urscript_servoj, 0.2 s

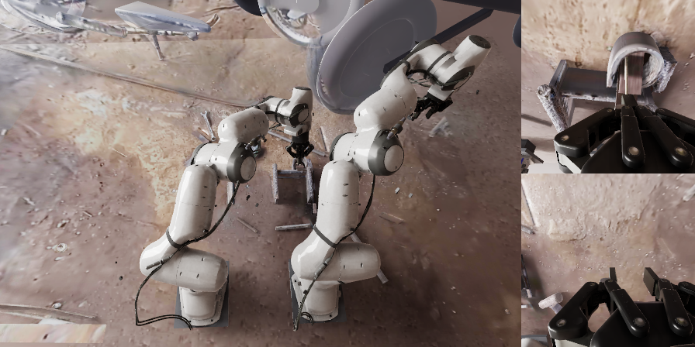R joints -1 49 -65 -66 43 91 123, 563 -668 344, 0 1 -100, -3 -100 -1, 46. L joints -14 59 -30 -67 8 99 135, 505 -201 97, -48 -3 -88, 7 -100 -1, 3. Camera -164 11 1269, 46 -2 -89, -4 -100 1
servoj([-0.0189, 0.8623, -1.1363, -1.1595, 0.7583, 1.5954, 2.1468]) # right
rq_move(124) # right
servoj([-0.2530, 1.0342, -0.5278, -1.1743, 0.1390, 1.7248, 2.3645]) # left
rq_move(247) # left

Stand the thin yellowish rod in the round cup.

servoj([-0.2536, 1.0509, -0.5223, -1.1686, 0.1455, 1.7560, 2.3721]) # left
rq_move(255) # left
